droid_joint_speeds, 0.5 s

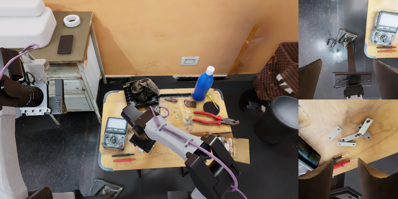R joints 41 98 65 -53 4 78, 216 -12 51, 10 0 -99, -60 -80 -6, 40. L joints 10 87 111 -88 6 9, 278 266 304, 46 -3 -89, -1 -100 3, 87. Camera -7 -30 847, 49 -3 -87, -5 -100 1

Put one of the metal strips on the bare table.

[0.00, 0.02, -0.09, 0.05, 0.01, 0.00, 0.53, 0.00, 0.00, 0.00, 0.00, 0.00, 0.00, 0.00]
